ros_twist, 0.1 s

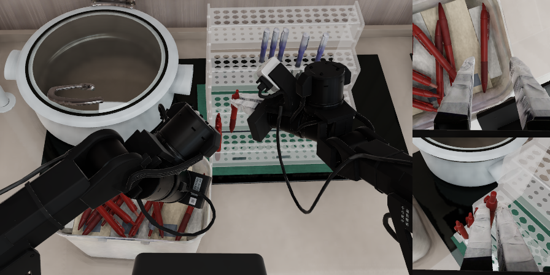R 471 -68 202, 56 74 -38, 80 -61 0, 9. L 297 17 211, 35 -27 -90, -36 -92 14, 36. Camera -1 -4 854, 52 -1 -86, 0 -100 2

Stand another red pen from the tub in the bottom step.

right_twist: {linear: {x: -0.003, y: 0.023, z: -0.018}, angular: {x: -0.03, y: 0.04, z: 0.01}}
right_gripper: {position: 0.000}
left_twist: {linear: {x: -0.068, y: 0.021, z: -0.110}, angular: {x: 0.43, y: 0.38, z: 0.00}}
left_gripper: {position: 0.023}
